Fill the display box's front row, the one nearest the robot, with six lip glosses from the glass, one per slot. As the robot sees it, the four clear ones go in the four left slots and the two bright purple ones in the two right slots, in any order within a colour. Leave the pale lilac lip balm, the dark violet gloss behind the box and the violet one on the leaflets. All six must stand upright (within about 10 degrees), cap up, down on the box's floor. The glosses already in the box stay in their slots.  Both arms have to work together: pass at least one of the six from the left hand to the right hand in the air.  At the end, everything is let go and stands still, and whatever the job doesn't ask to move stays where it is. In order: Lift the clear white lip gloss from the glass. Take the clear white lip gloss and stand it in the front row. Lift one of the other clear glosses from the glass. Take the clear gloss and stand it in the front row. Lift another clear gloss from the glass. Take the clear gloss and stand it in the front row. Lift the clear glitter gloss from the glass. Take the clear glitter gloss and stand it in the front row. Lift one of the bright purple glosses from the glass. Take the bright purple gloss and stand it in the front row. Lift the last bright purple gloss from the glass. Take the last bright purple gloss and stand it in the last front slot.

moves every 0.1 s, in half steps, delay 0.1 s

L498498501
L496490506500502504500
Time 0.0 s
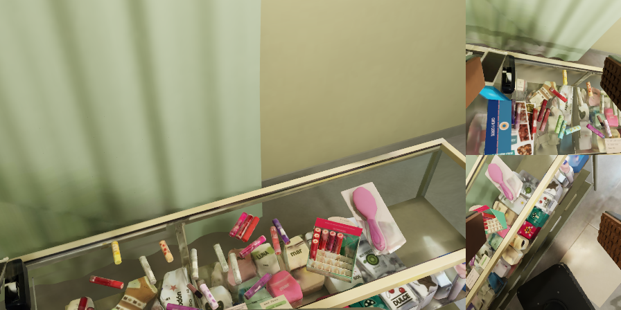C540 R629628344499582557578536449075 L370629359498564577588465531076

L493480511500506511500
L491470516499508515500
L491462523498512518500
L496456529498516522500
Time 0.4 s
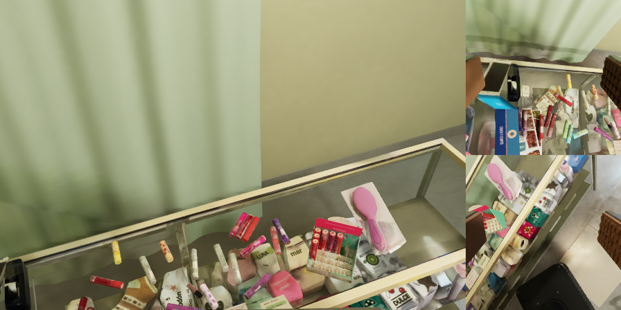C540 R629628344499582557578536449075 L369624362496563577592473527076

L507450536497518525500
L521450545495520526500
L538452554493524526500
L558460562490528525500
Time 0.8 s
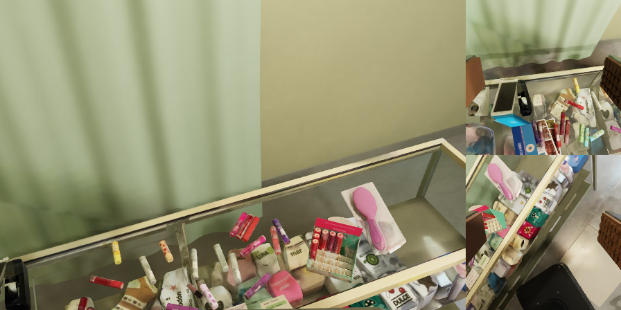C540 R629628344499582557578536449075 L371613371496564577599490513076

L579472566487532522500
L598490572484534521500
L616508574483534517500
L631526574482536513500
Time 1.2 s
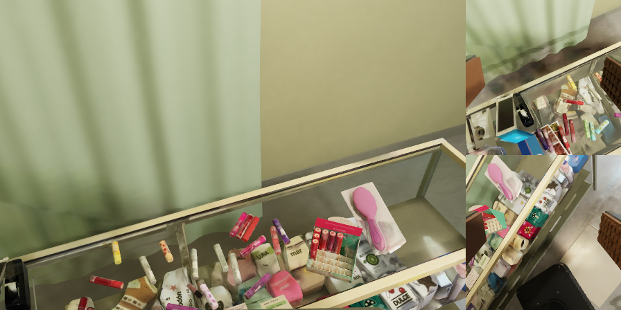C540 R629628344499582557578536449075 L389607386504570572599506489076

L642546570480536510500
L651568560479534506500
L653584549477532502500
L652594539477530500500
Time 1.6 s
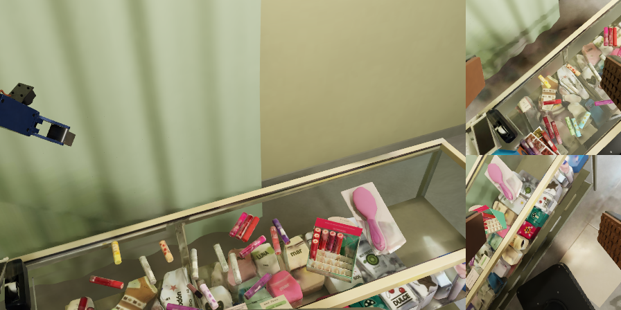C540 R629628344499582557578536449075 L420616400517579559592508462076

L645600526478526498500
L633602514477522496500
L619596504479520495500
L604586497483516494500
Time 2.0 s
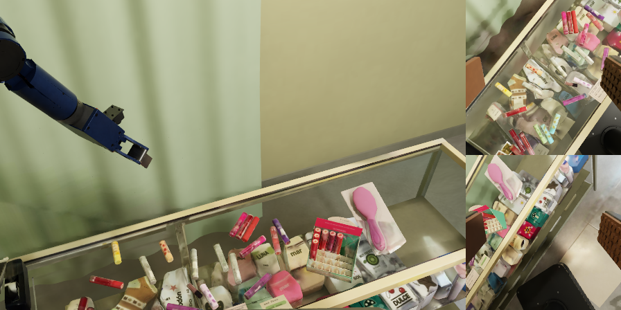C540 R629628344499582557578536449075 L449636406528586542584500445076

L583572494485512493500
L559554493488508496500
L534534494493502498500
L514514497
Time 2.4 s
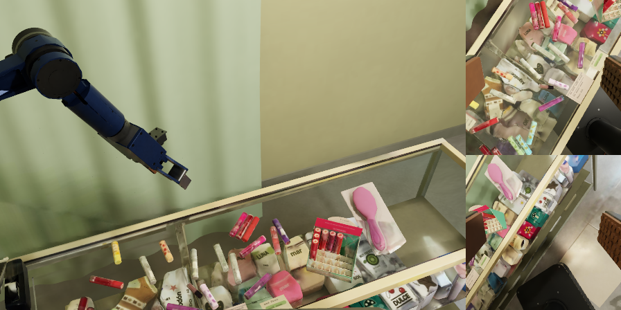C540 R629628344499582557578536449075 L465648405534588532579492439076

L502504499
hold
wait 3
R500496500499504503500
R501492502498508505500
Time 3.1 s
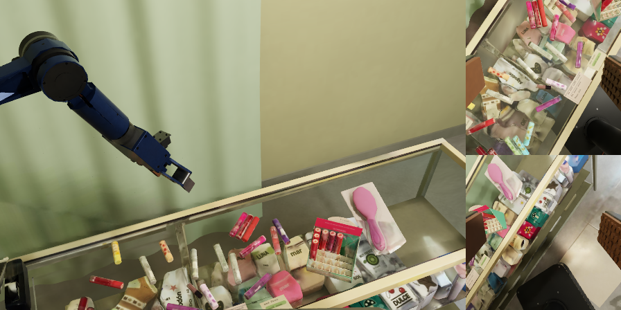C540 R629628344499582557578536449075 L466649405534589531579491439076

R501488504497512508500
R501484504495516510500
R502480506495518510500
R501478508493522511500
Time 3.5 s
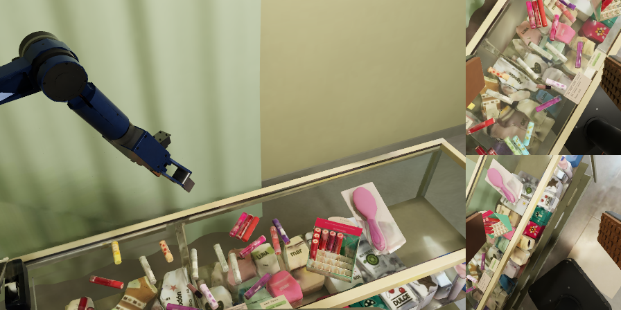C540 R629625345499584555570540440075 L466650405534589531579491439076

R498476511492526514500
R496472512493528515500
R493470515493530515500
R487468522491532516500
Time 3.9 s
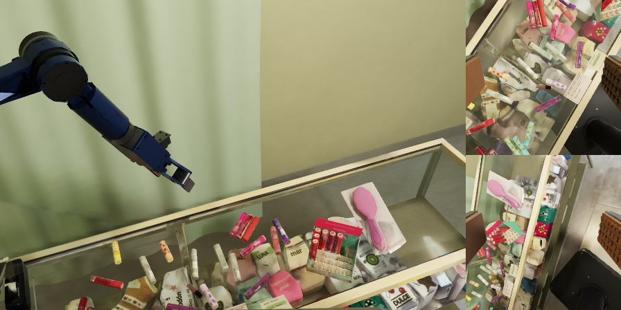C540 R628619347500586551551544426075 L466650405534589531579491439076

R485468527489536517500
R480468533490538519500
R474472538491540516500
R467474543489542517500
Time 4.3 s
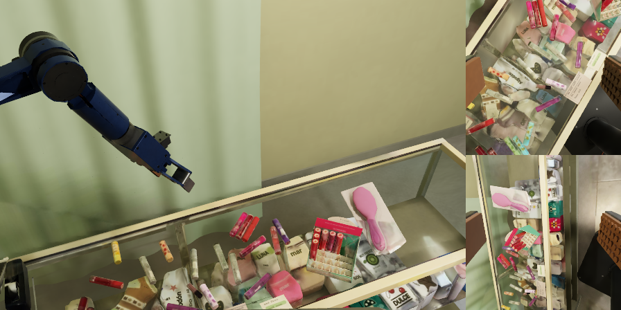C540 R624612354500589545521544413075 L466650405534589531579491439076

R463478548489544517500
R457484555489546517500
R450492560489546517500
R445500564489546517500
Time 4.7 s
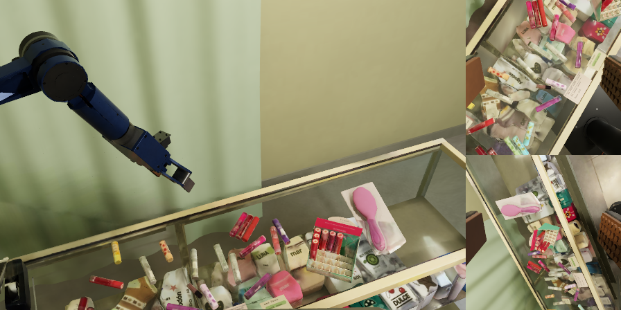C540 R615608365502592538483538409075 L466650405534589531579491439076

R440508568490546514500
R437518571490548514500
R431530573488548513500
R429542572488548513500
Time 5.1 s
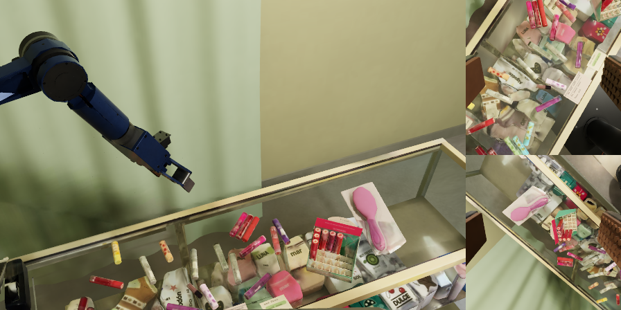C540 R602610380503595531447527420075 L466650405534589531579491439076

R424552571490548512500
R426562569489546511500
R424574565489546511500
R425584561488546509500
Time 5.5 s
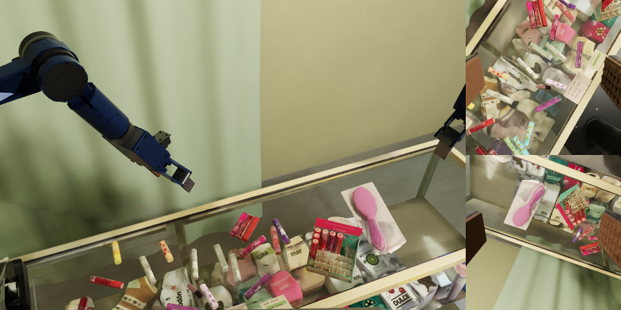C540 R586621395503597523419515444075 L466650405534589531579491439076

R424592554490544508500
R426596547490542508500
R429600540489542506500
R433604532489540506500
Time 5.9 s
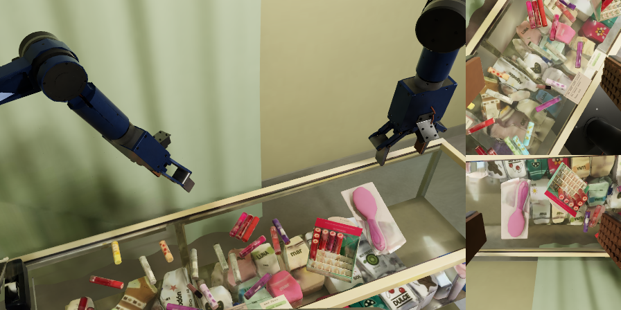C540 R570640407502599515404506474075 L466650405534589531579491439076

R436606524489538506500
R441602518491536504500
R445600512491532504500
R447596507491530504500
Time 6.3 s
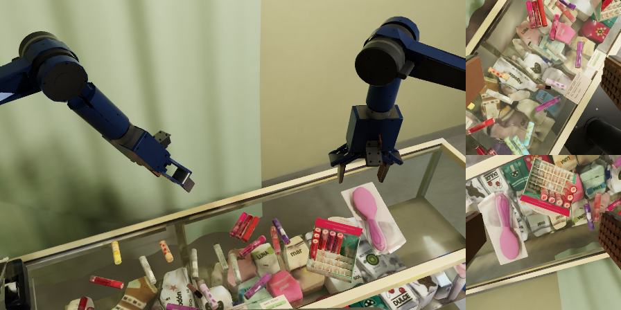C540 R557661412501600508400501503075 L466650405534589531579491439076

R454588503493528503500
R461580498494524502500
R466568496494520500500
R473558495494518500500
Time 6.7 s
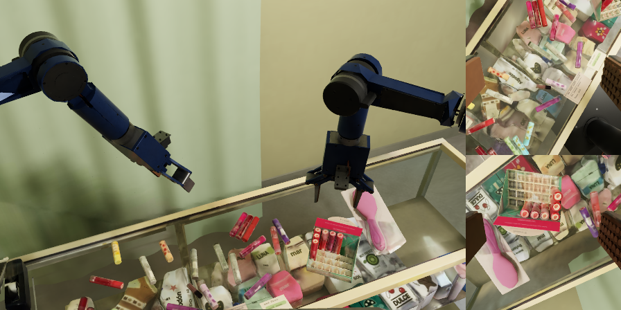C540 R548678413500600503403500523075 L466650405534589531579491439076

R476548494496514501500
R485534495496510501500
R492518497
R497508499
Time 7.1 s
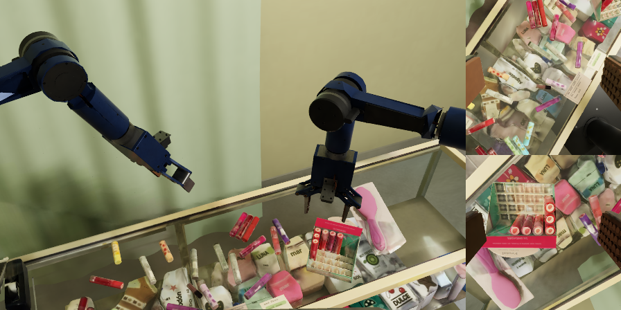C540 R544687412500600500405500532075 L466650405534589531579491439076

hold
hold
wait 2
L500508504497498499500
L503530518492490501500
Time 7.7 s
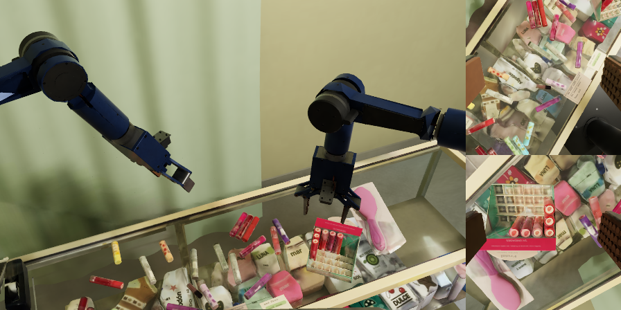C540 R544688412500600500405500533075 L466650405535589531579491439076

L505560536484478504500
L509590546479470506500
L509618546474462510500
L510642539472458511500
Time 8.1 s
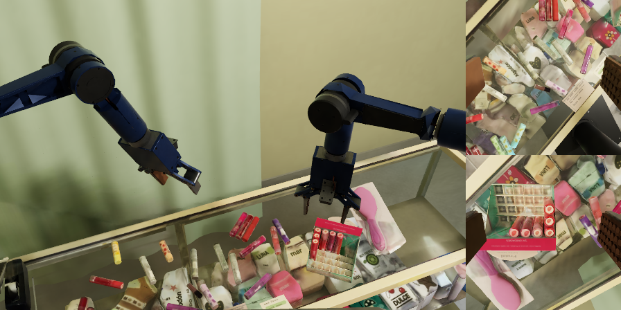C540 R544688412500600500405500533075 L467664413527593525589486457076

L512660525471456513500
L511668507472456515500
L512666487473456514500
L506652472476460516500
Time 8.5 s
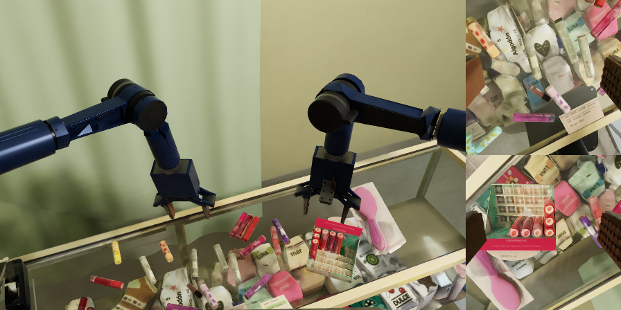C540 R544688412500600500405500533075 L468697418511599512599490493076

L504630466482468513500
L504598466487476511500
L503558475492486507500
L503522490496496501500
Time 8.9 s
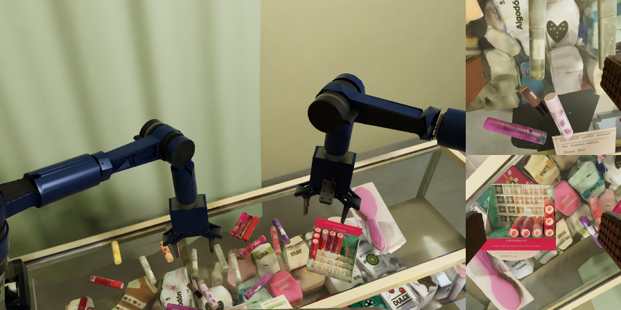C540 R544688412500600500405500533075 L469721412501600501599499516076

L501504497
hold
hold
hold
R491494499498500511460 L498504501500500500460
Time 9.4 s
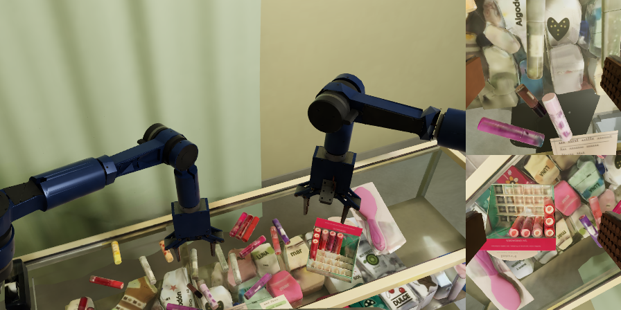C540 R544688412500600500405500533075 L469722411500600501599500517076

R485488499498500524460 L497506499500500500460
R492486501498502524467 L497506499500500500461
R494488500496502523486 L497508499500500500481
R487488501497500525500 L497508499
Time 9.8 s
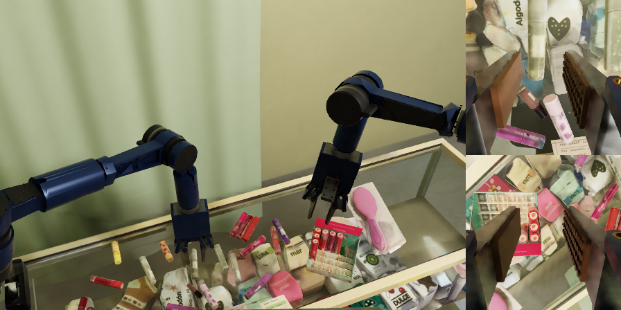C540 R541686412485599498407486533031 L469723411500600500599500517028

R489488500498500522500 L499506498
R491488499496500523500 L498506501
R489488500497500527500 L497508499500502500500
R492488501498502524500 L497508499
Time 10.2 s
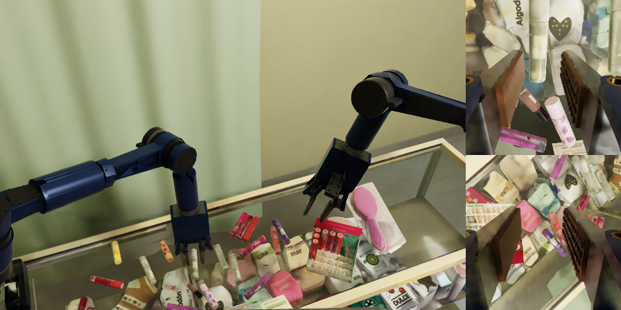C540 R537683411467594496410470533031 L468725411500600500599500517027

R494490500497502520500 L498506501
R492490501497500520500 L499506498
R492490501496500519500 L499506498
R494492500497502516500 L497504499
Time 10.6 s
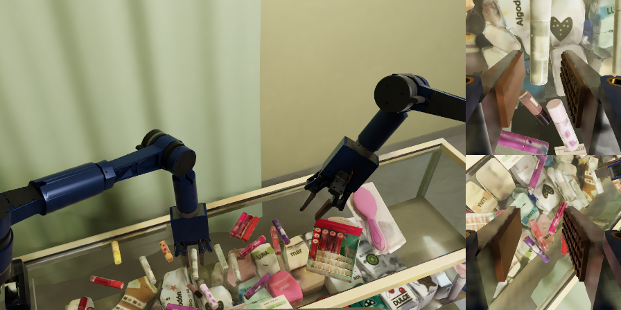C540 R535681411452588494416457534031 L468726411500600500599500516027

R493494498497502514500 L498504501
R495494498497500514500 L500504500
R494494500499500513500 L499504498
R496494500498500511500 L499504498500502500500
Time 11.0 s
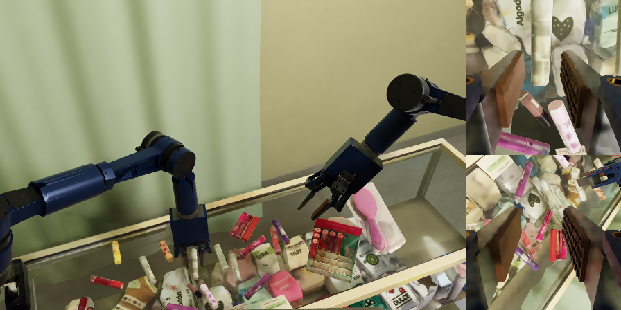C540 R533679411443582493422448535031 L468727411500600500599500516027

R496496500499500509500
R496496501499500509500 L498502501
R498496501498500507500
R497498499498502507500 L500502500
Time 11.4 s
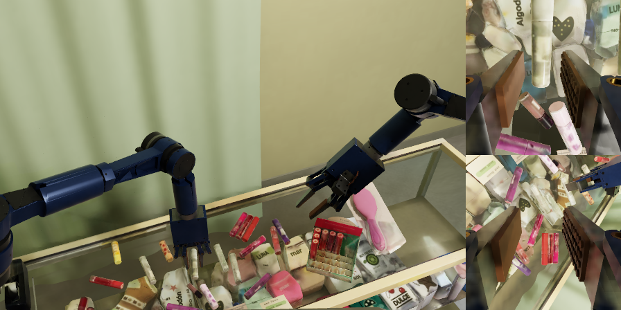C540 R532678411437577492426443535031 L467727411500600500599500516027

R496496500498500507500 L500502500
R498496501498500507500
R496496501500500506500 L500502500
R497498499500500506500 L500504500
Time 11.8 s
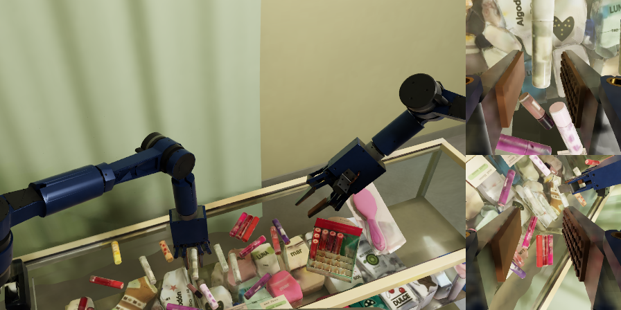C540 R531677411433574492429440536031 L467728411500600500599500515027

R497498499498500507500
R497498499498500507500 L498502501
R496496500498500507500 L498502501
R496496500498500507500 L500502500
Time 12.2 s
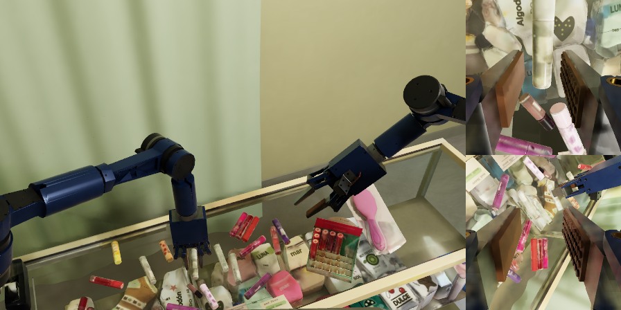C540 R530677411429570491432436536031 L467728411500600500599500515027

R496498501500500506500 L500502500
R498498501500500506500 L499504498
hold
hold
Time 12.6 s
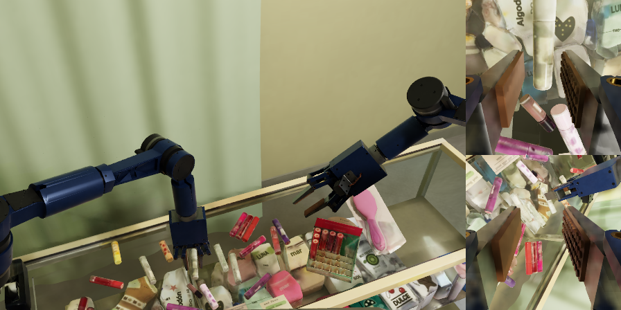C540 R530676411426567490435433536031 L467728411500600500599500515027

hold
hold
L500502500500502500500
L501504502
hold
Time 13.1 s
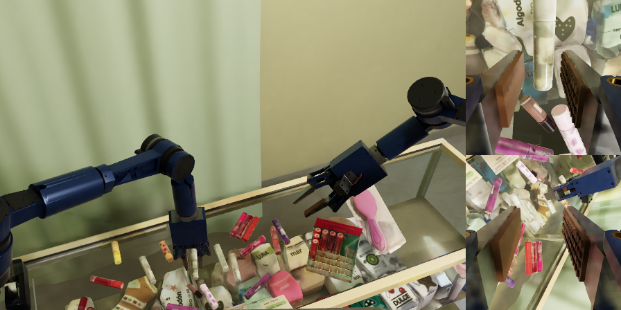C540 R530676411426567490435433536031 L467729411500600500599500515027

L500502500
L500504500500502500500
hold
hold
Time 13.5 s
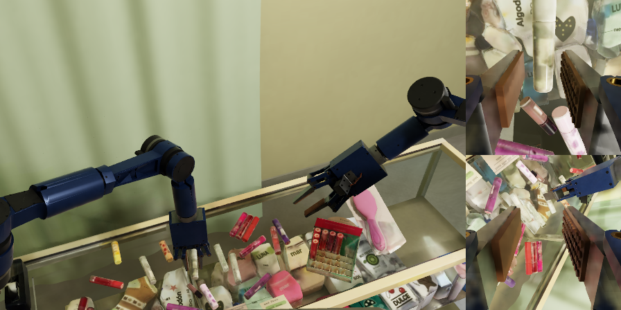C540 R530676411426567490435433536031 L467729411500600500599500514027

L500502500
L500504500
L500506500
L500506500
L500504500
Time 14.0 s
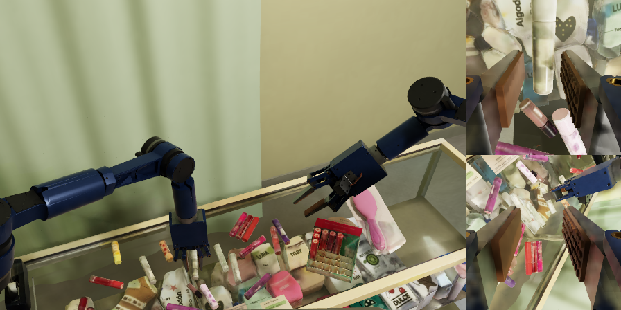C540 R530676411426567490435433536031 L467730411500600500599500514027

L500504500
L500504500
L500504500
L500506500
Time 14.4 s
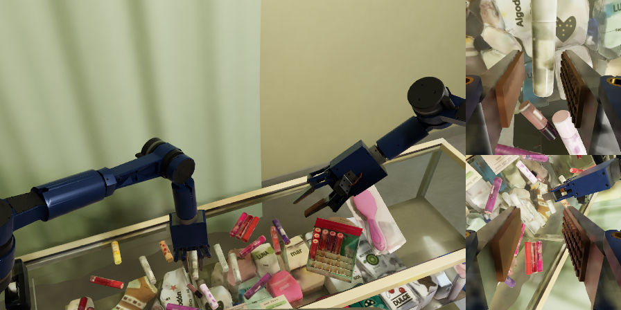C540 R530676411426567490435433536031 L467731411500600500599500514027

L500506500
L500504500
L500504500
L500506500
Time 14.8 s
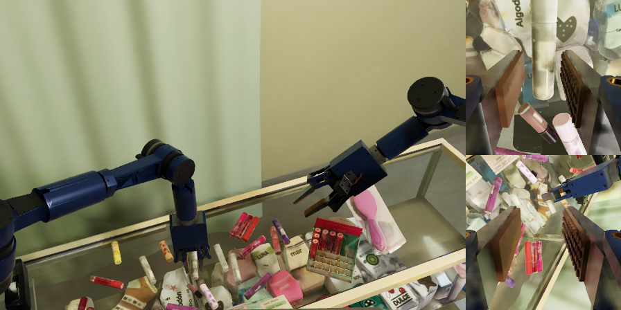C540 R530676411426567490435433536031 L467732411500600500599500514027

L500504500
L500502500
L500502500
hold
L500502500
L500502500
L500502500
L500502500
L500504500
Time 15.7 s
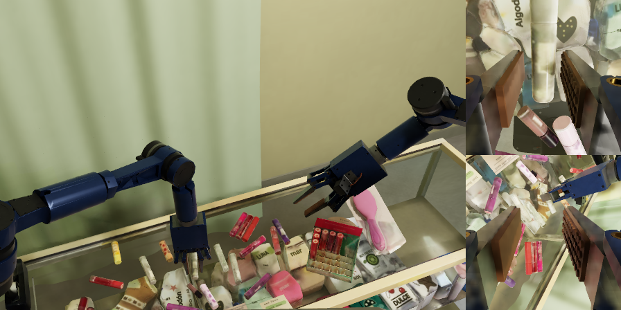C540 R530676411426567490435433536031 L467733411500600500599500514027

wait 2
L500502500
hold
L500502500
L500502500
L502502499
L500504500
hold
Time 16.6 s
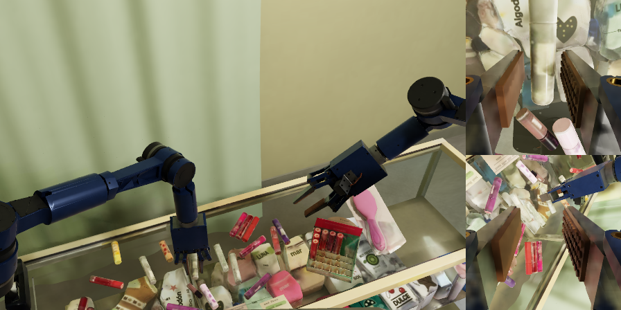C540 R530676411426567490435433536031 L467734411500600500599500514027

hold
L500502500
hold
hold
hold
L500498500
L499496498
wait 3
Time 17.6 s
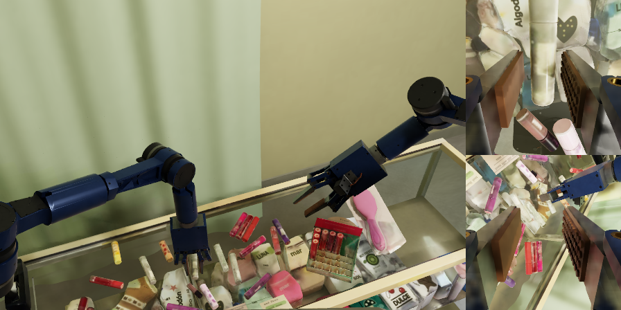C540 R530676411426567490435433536031 L467734411500600500599500514027

hold
L500500500500500500483
L502500499500500500483
L502500499500500500489
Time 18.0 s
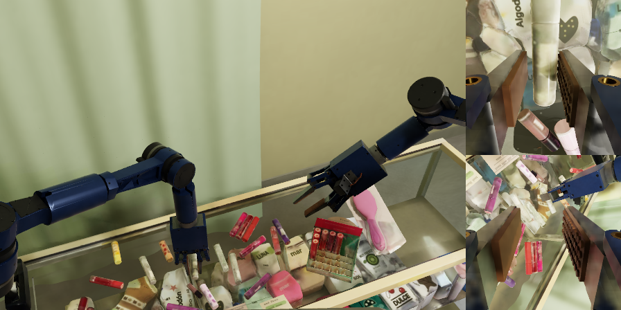C540 R530676411426567490435433536031 L467734411500600500599500514018

hold
hold
hold
L500490500500500500505
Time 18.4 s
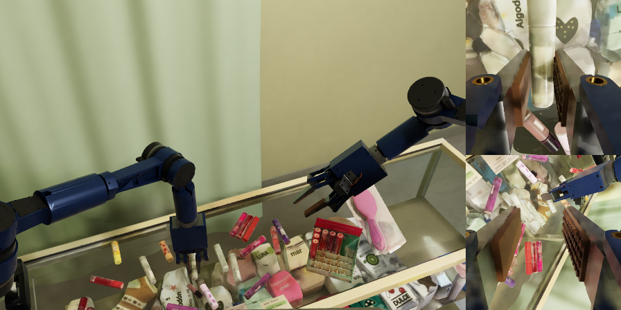C540 R530676411426567490435433536031 L467734411500600500599500514015

L500482500
L501470502
L501460502
L510466503506508500500
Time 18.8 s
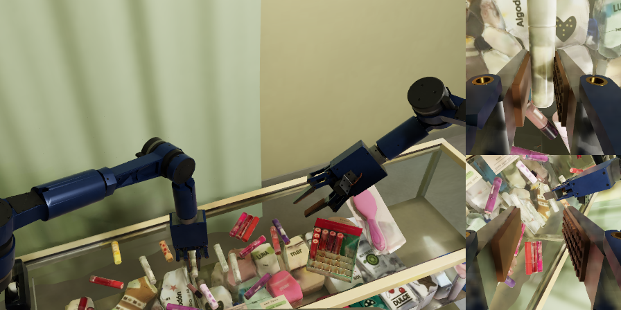C540 R530676411426567490435433536031 L467730411500600500599500514015

L520478503513516499500
L530476499517524500500
L537470501521528499500
L539468502523530498500
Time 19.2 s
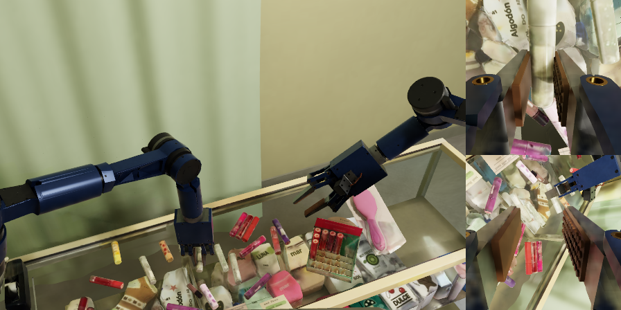C540 R530676411426567490435433536031 L472724411501599510600499500015

L539468500522530500500
L539468500522530500500
L540468500523530500500
L539468500523530500500
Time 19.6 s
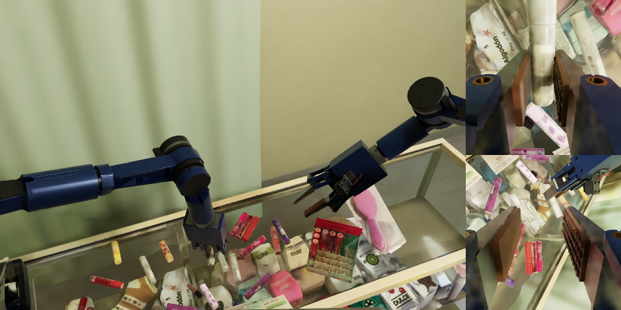C540 R530676411426567490435433536031 L481717411506596526597500477015

L540468500521532499500
L540470500522532500500
L541470501523530500500
L540468500523530498500
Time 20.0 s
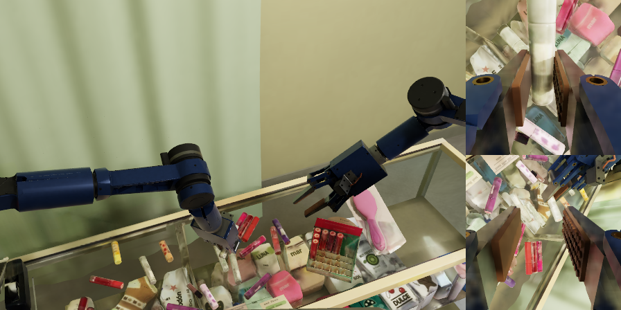C540 R530676411426567490435433536031 L489711411514591539590506456015

L540468500522530500500
L539468500522530500500
L540468500523530498500
L540470500523530498500
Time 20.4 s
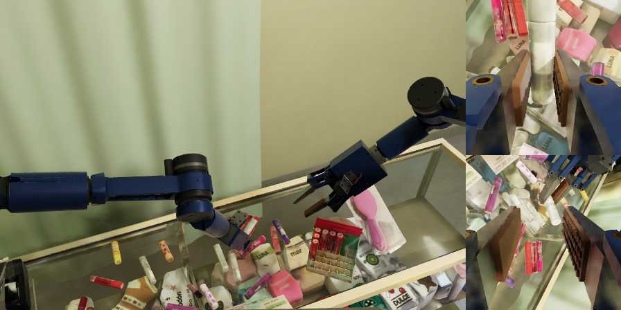C540 R530676411426567490435433536031 L498704412525583550578514438015

L540470498522530500500
L538470498522530500500
L540468500523530500500
L540468500523530500500
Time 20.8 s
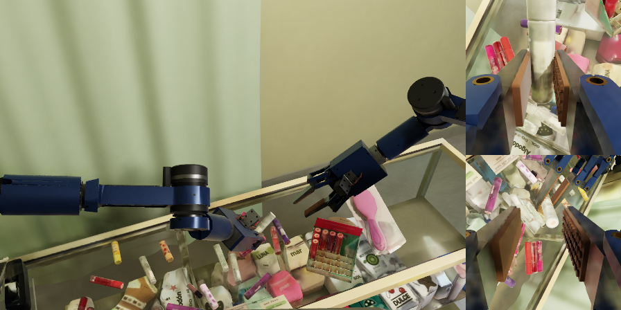C540 R530676411426567490435433536031 L507697412537574556562525426015

L540470500522530500500
L532476501517524500500
L523480500515520499500
L513490499508510499500
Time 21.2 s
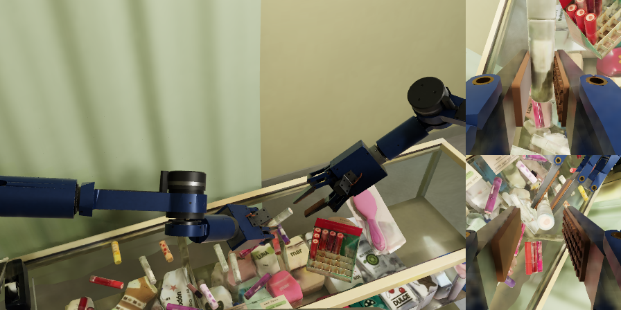C540 R530676411426567490435433536031 L515691412549565558546537419015

hold
hold
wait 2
L506494500
L513490499
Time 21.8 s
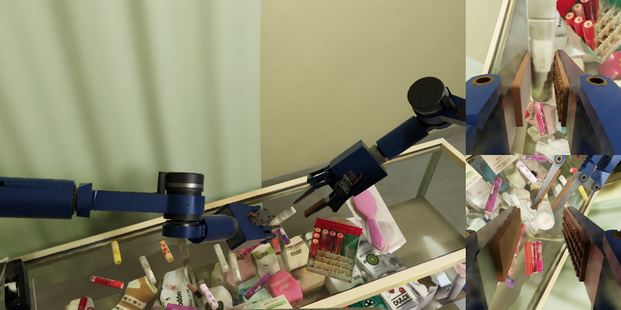C540 R530676411426567490435433536031 L516690412551564558544538419015

L519482499
L525476499
L523480498
L518484497
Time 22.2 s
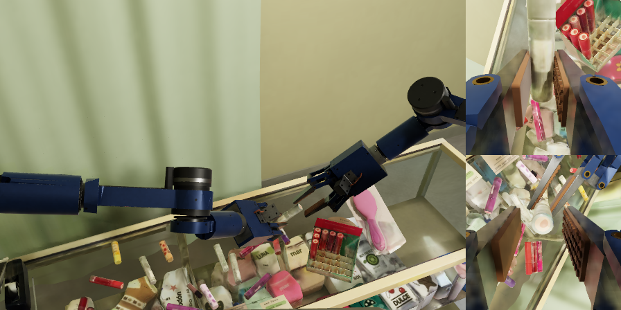C540 R530676411426567490435433536031 L520687411551564558544538419015

L510492498
hold
hold
hold
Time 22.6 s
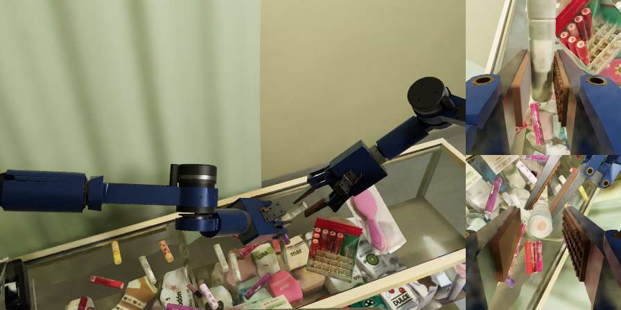C540 R530676411426567490435433536031 L522685411551564558544538419015

R500500500500500500479
R500500500500500500479
R500500500500500500486
R500500500500500500495
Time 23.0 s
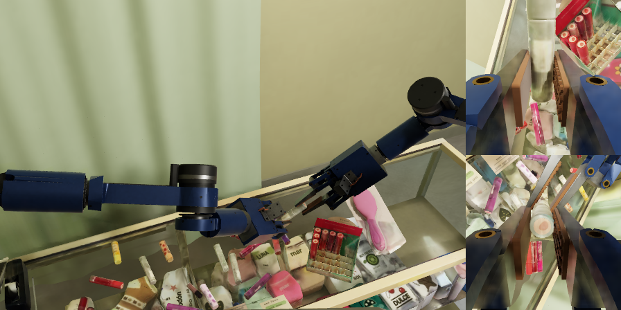C540 R530676411426567490435433536016 L521685411551564558544538419015

R500500500500500500495
R500500500500500500495
R500500500500500500504 L500500500500500500514
L500500500500500500514
L500500500500500500511
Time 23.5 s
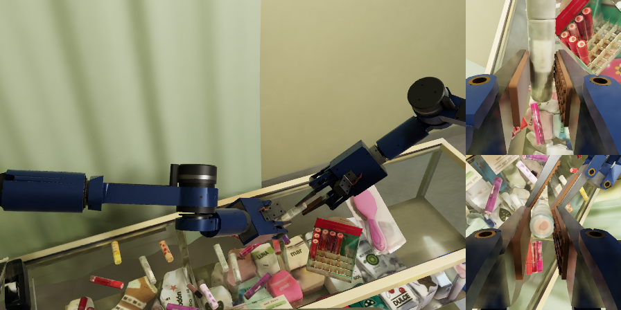C540 R530676411426567490435433536016 L522685411551564558544538419022

hold
hold
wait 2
R518486502 L487484488
R534472504 L475468473
